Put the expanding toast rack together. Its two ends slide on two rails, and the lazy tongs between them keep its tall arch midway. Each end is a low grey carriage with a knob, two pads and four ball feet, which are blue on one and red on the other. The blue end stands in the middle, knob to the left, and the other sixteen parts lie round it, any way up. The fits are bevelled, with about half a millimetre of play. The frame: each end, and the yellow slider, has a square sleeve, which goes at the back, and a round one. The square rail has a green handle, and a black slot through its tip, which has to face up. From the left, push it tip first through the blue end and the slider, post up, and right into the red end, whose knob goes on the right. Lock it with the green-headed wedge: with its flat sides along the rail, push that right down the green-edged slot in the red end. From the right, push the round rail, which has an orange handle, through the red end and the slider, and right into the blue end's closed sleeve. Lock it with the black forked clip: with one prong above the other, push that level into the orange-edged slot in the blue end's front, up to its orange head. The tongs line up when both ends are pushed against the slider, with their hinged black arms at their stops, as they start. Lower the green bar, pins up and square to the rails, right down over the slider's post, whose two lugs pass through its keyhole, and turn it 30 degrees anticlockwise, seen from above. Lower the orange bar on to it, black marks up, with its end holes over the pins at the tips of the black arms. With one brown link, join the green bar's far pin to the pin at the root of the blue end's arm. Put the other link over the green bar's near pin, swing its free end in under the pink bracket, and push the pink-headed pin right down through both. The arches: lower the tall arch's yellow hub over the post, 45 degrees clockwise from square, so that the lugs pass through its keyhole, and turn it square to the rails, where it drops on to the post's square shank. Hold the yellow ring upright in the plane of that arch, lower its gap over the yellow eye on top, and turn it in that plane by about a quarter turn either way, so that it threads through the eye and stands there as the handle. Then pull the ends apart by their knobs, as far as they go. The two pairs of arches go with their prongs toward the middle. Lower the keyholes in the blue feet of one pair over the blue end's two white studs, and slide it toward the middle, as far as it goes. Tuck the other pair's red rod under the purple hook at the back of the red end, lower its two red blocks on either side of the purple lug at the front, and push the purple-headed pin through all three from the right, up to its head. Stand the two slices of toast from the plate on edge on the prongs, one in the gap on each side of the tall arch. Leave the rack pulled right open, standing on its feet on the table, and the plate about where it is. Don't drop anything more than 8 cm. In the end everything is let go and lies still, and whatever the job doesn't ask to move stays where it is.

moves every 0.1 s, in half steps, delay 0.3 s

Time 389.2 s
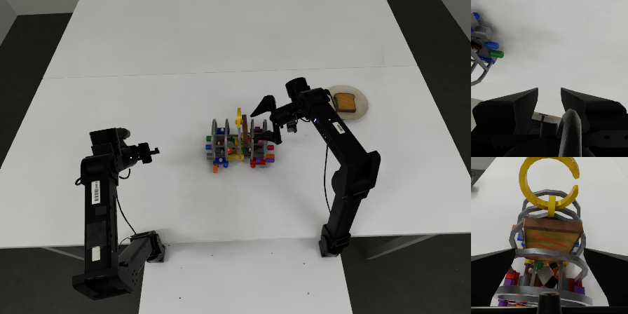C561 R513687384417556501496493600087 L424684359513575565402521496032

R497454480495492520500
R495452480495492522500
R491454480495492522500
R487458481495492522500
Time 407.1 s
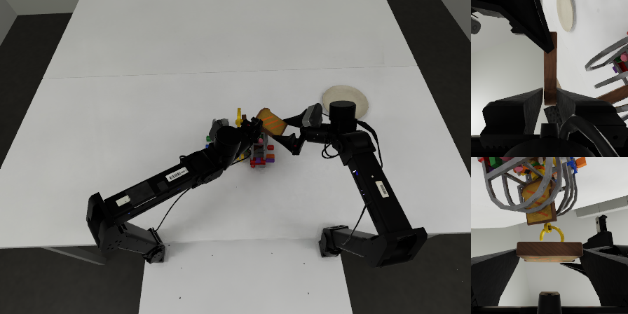C561 R530669368414535537455483412074 L515663370557523579463593499016

L500498500500500498485
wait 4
R500500500500500500514
R500500500500500500513
R500500500500500500510
hold
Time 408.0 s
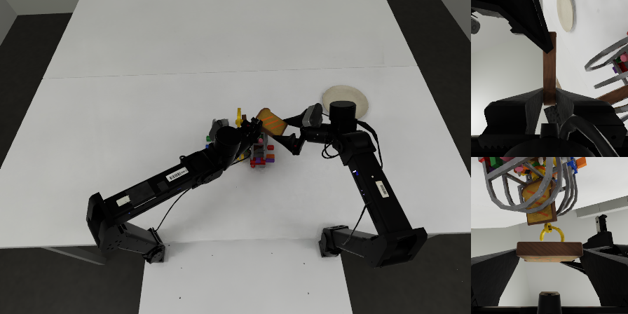C561 R530669368414535537455483412075 L515663370557523579464593499016

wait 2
R516494495
R531488487
R537484482
R537484480
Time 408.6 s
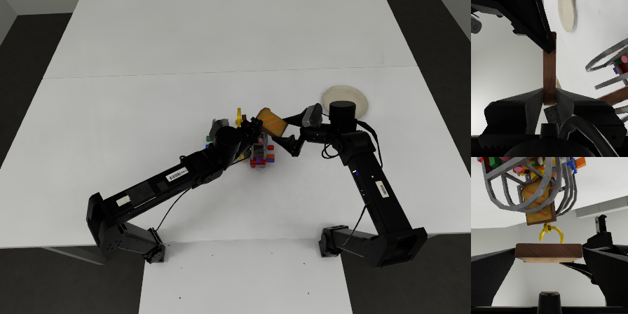C561 R531669367414535536456482412085 L516663370558523579465593499016

R534500492494508496500 L494498496505496512490
R530516503488518493500 L488496491513494525490
R535528512484526491500 L483492489518490533490
R543532514481532489500 L479490489520490537490
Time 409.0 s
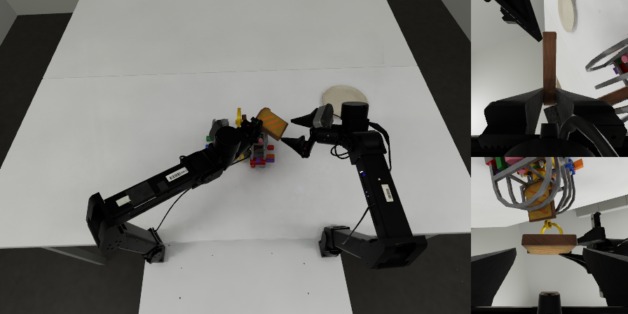C561 R537666365415536538454482413085 L515663370556523579462593499016

R547534512479534489500 L477490487520490539490
R548534510479536489500 L477488487518490539490
R548534508480536491500 L475488485518488539490
R550532506480536491500 L473488485518488541490
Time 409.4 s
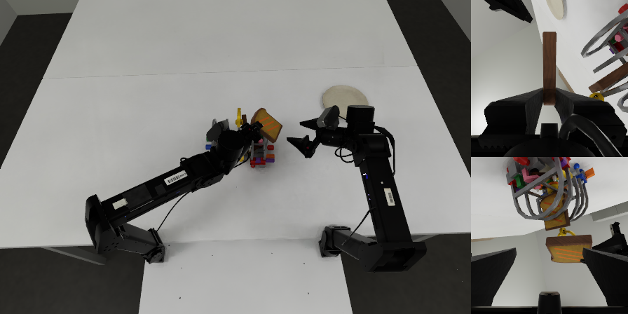C561 R545672367426547549436477426085 L512661367546525585441580509016

R552530505480536491500 L471486485516490543490
R554530503480536491500 L469486484516490541490
R554530499482536491500 L469484482516490541490
R556532497483538489500 L469484482516490543490
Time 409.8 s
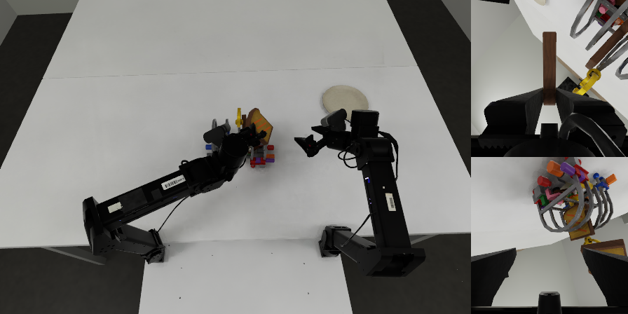C561 R553677368439556557422474443085 L508658364536525590424564512016

R556530493483538489500 L467488480514488543490
R557528491482538491500 L467490480514488543490
R557526489484538491500 L467512482514488543490
R559526487484538491500 L469530482514488543490
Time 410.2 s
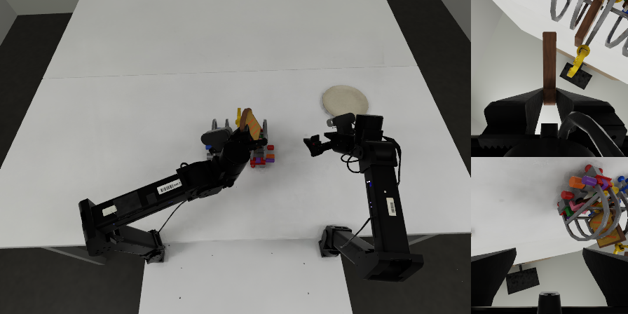C561 R563682367457565562410474465085 L502655361524523594410542513016

R551522486486534491500 L475546485510490537490
R541516488490526494500 L481546489509494526490
R533512490494520496500 L482538491507494518490
R520508493496514498500 L490520496506496508490
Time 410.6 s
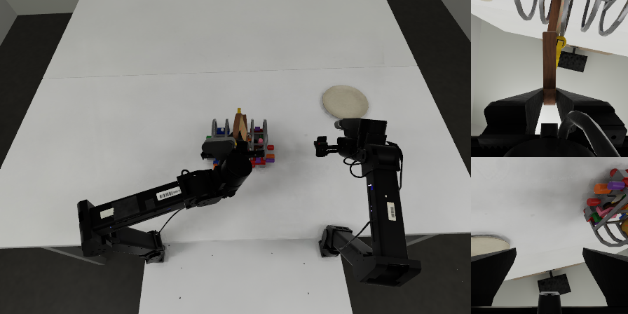C561 R573687365476574563403477490085 L497661357513520597401514510016

R510504496498508498500 L492516496504496506490
R506500498 L492516496502496504490
R504500500 L490520496502496506490
L492518496
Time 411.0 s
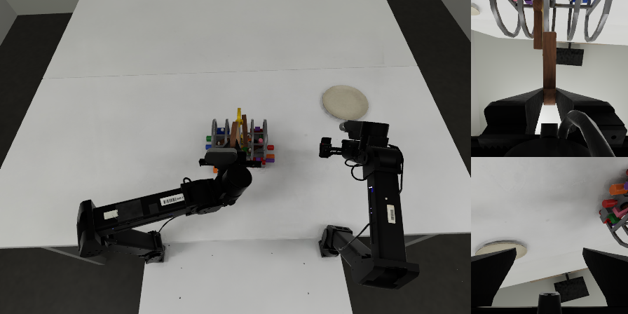C561 R576688364480575563403478496085 L495666356510518598401507509016

R504500500 L492514496502498504490
L494512496502498504490
L494512498504496504490
L494514498
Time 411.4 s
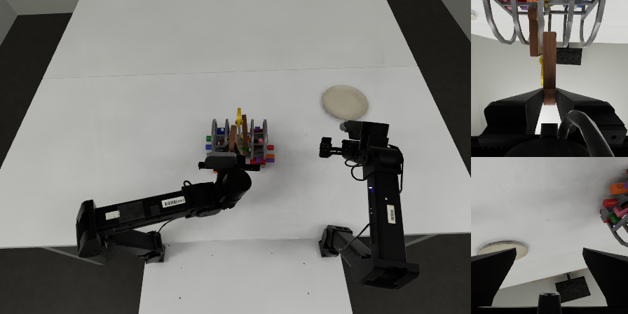C561 R576688364481575563403478497085 L494670355509518598400503508016

L494508498
L496502498
hold
hold
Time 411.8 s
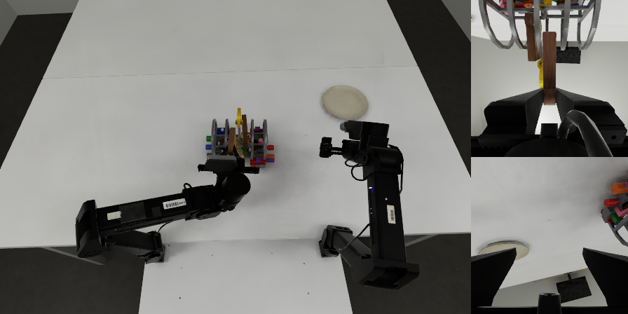C561 R576688364481575563403478498085 L493672355508517598400502507016

hold
L499514524
L500528548
L503536560500502502490
L505532556
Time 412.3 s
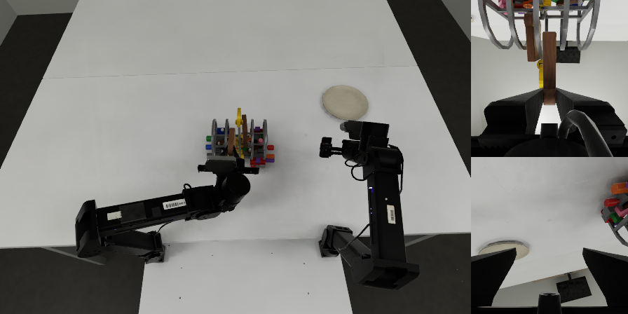C561 R576688364481575563403478498085 L493672356507516598400502507016

L508518536
L507516530
L507518530
L504520532
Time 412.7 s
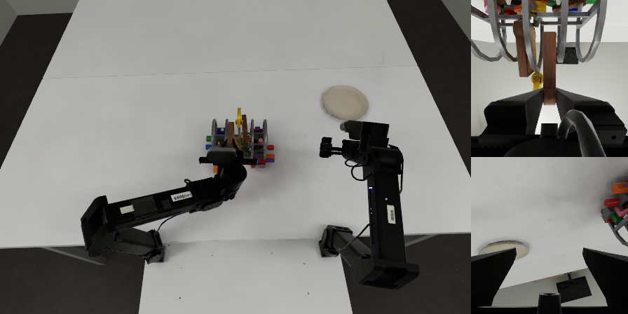C561 R576688364481575563403478498085 L493678366506516598400501506016

L503514522
L505512516
L505514514
L505516514
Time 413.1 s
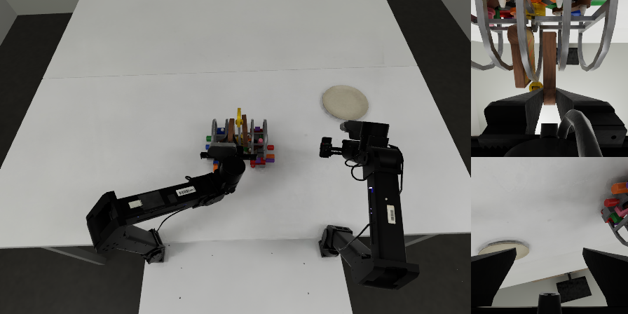C561 R576688364481575563403478498085 L493681372506516598400501506016

L503514514
L504510510
L504512506
L504516502
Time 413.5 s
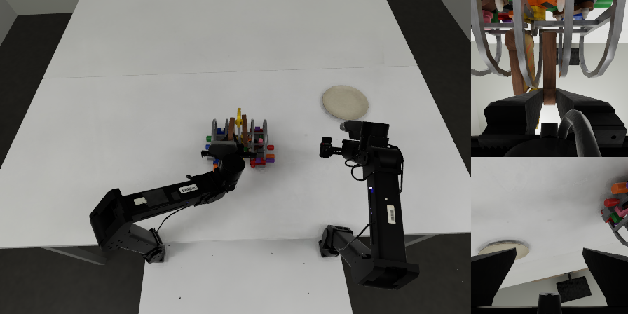C561 R576688364481575563402478498085 L493683374506516598400501506016

L504514502
L504508502
L504504502
L504504502
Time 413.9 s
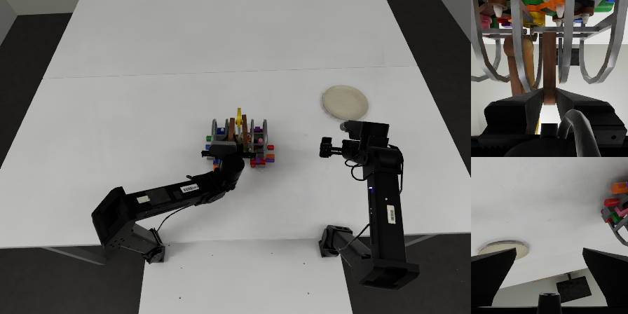C561 R576688364481575563402478498085 L493685375506516598400501506016

L504504502
L504504500
L502504500
hold
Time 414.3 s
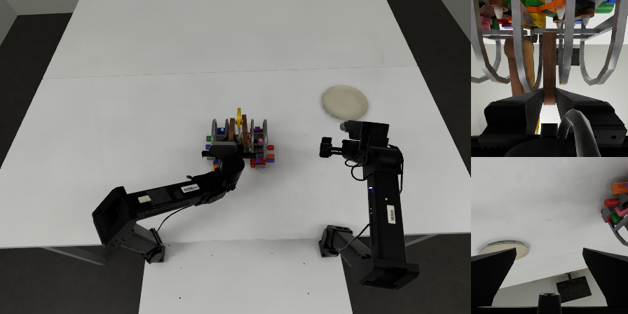C561 R576688364481575563402478498085 L493686375507516598400501507016

hold
hold
L500500500500500500514
L500498500500500500508
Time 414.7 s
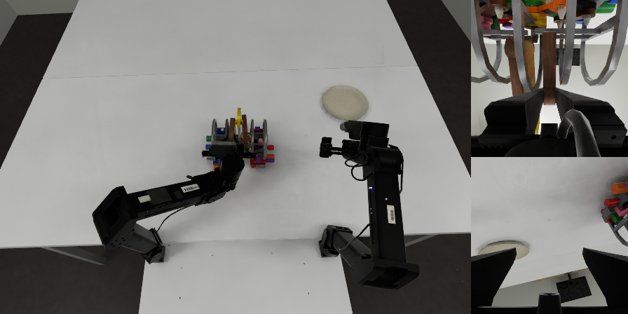C561 R576688364481575563402478498085 L493686375507516598400502507016

L499496482500500500505
L496494468
L494494464
L493496480
L493498484
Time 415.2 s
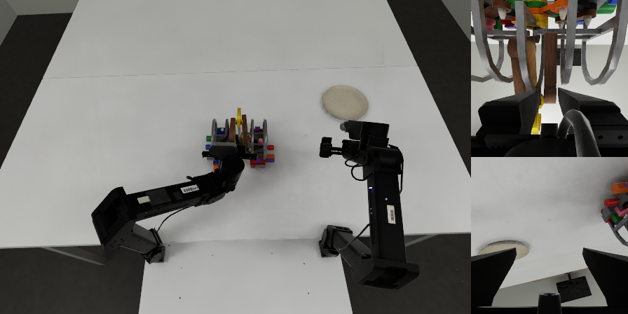C561 R576688364481575563402478498085 L494685371509516598400501509024

L493498482
L493496480
L493496484
L493496484
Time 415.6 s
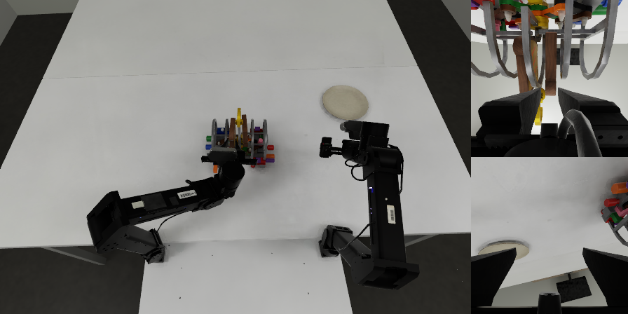C561 R576688364481575563402478498085 L493684368509516598400501509024

L493498484
L493498484
L494498492
L494498496
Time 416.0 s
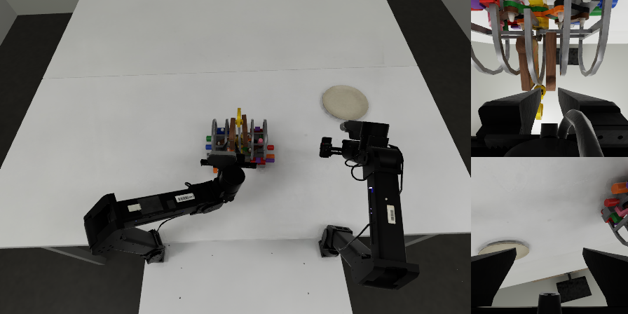C561 R576688364481575563402478498085 L493684365509516598400501509024

L496498498
L496498498
L496498498
L494498500
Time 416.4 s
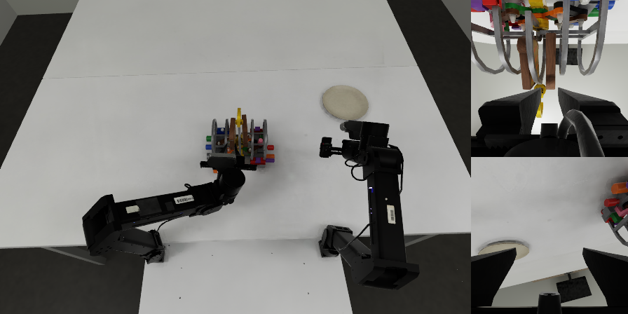C561 R576688364481575563402478498085 L493684364508516598400501508024

L496498500
hold
hold
hold
hold
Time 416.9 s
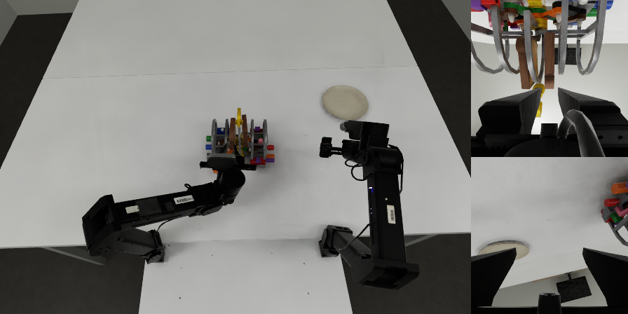C561 R576688364481575563402478498085 L492684364507516598400501507024

L493476514498500504500
L487454527494498506500
L474446533492500508500
L466456530488502509500
L459466528485502511500
L455470528483502511500
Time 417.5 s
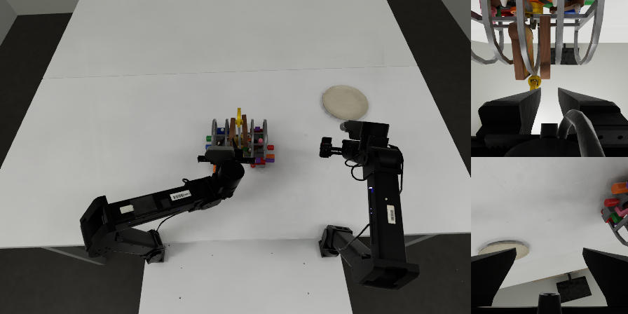C561 R576688364481575563402478498085 L488675369505519598400500505024

L447482525483502511500
L443492523481502511500
L439502521479502511500
L439510519480502509500
